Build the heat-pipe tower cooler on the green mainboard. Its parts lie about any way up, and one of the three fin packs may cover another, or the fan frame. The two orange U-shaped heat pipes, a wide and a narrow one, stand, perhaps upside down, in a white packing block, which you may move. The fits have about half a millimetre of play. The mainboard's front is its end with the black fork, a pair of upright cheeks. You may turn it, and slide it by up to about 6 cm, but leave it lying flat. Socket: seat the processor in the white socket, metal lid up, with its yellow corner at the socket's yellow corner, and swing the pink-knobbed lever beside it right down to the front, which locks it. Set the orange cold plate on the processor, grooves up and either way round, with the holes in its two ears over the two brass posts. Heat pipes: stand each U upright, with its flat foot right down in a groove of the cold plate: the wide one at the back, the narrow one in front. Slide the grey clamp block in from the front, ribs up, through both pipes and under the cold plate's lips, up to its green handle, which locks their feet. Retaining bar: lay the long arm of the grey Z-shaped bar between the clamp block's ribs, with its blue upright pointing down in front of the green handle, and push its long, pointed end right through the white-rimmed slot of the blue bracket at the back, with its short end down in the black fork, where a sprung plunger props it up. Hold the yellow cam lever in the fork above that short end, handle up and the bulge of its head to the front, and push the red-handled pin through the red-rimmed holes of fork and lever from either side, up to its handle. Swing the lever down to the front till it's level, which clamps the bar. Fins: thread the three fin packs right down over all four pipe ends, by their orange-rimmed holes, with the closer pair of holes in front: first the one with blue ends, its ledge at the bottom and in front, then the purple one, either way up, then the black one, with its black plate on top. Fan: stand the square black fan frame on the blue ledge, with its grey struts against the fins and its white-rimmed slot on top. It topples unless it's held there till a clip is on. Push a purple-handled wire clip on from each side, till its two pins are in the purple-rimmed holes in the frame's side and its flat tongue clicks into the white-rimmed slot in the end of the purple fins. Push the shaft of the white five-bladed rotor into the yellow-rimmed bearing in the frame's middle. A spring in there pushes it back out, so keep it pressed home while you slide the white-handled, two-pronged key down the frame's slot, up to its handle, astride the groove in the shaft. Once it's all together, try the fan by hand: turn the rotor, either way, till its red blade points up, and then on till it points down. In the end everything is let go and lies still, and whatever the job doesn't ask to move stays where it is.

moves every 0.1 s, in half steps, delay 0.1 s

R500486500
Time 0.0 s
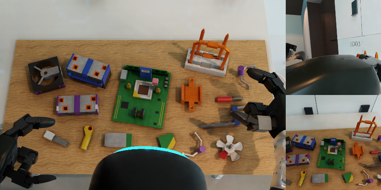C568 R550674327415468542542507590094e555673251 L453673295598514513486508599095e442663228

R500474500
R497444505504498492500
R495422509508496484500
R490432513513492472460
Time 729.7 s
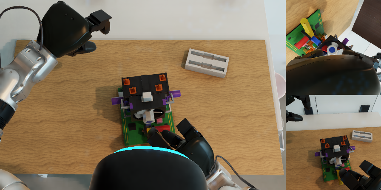C568 R505683307436545563437423491036e566663262 L475657349543582538565442550027e429641284

R501502494
R501502494
R499502496
R498502494
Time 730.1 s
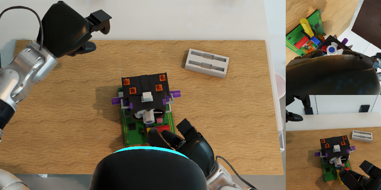C568 R505683306436545563437423491036e566663262 L475657349543582538565442550027e429641284

R499502496
hold
hold
hold
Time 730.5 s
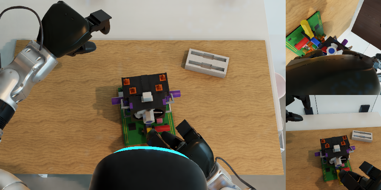C568 R505683306436545562437423491036e567661263 L475657349543582538565442550027e429641284

R515480532491508495500
R531460565481514489500
R540442586473518488500
R539438587468520489500
R539438587468520489500
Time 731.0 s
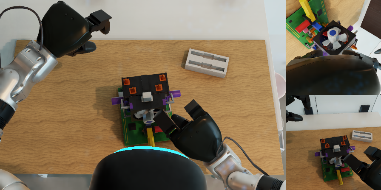C568 R511676318447559561429430507036e571654267 L475657349543582538565442550028e429641284

R539438587471520490500
R540438591471520490500
R542436592471520490500
R546436593470520488500
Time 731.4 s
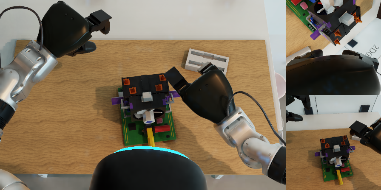C568 R518666333460573555425439527036e573644273 L475657349543582538565442550028e429641284

R549436594472522487500
R551436595473522488500
R551434595473524488500
R540446573479518493500
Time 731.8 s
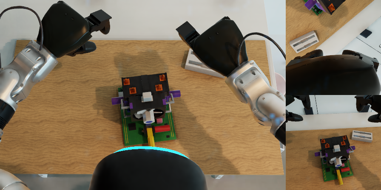C568 R525657349475586544423454545036e570636280 L475657349543582538565442550028e429641284

R530458550486514498500
R518472526494508502500
R508474517501504504500
R502476509505502506500
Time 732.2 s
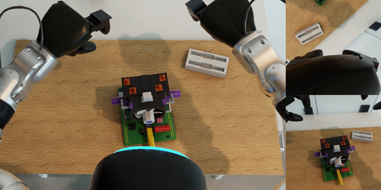C568 R529655354479590538424461552036e567633284 L475657349543582538565442550028e429641284

R500474510507502505500
R499474508507502505500
R500474510505502506500
R501480507504502505500
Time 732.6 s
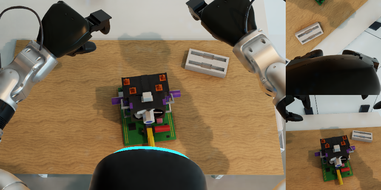C568 R529654354479590539425460552036e567632284 L475657349543582538565442550028e429641284

R501486504
R498492501
R498496501
hold
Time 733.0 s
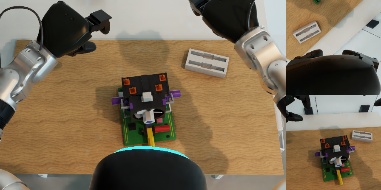C568 R529651355478589540426458552036e567632284 L475657349543582538565442550028e429641284

hold
hold
hold
hold
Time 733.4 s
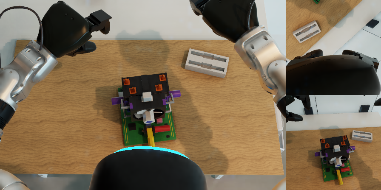C568 R529651355478589541426458552036e567632284 L475657349543582538565442550028e429641284

hold
hold
hold
hold
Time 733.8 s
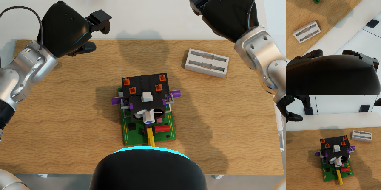C568 R529651355478589541426458552036e567632284 L475657349543582538565442550028e429641284

hold
hold
hold
hold
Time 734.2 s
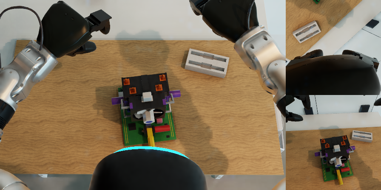C568 R529651355478589541426458552036e567632284 L475657349543582538565442550028e429641284

hold
hold
hold
hold
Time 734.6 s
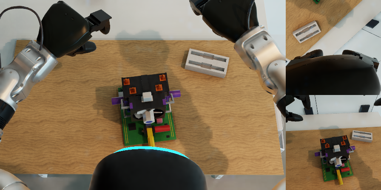C568 R529651355478589541426458552036e567632284 L475657349543582538565442550028e429641284

done
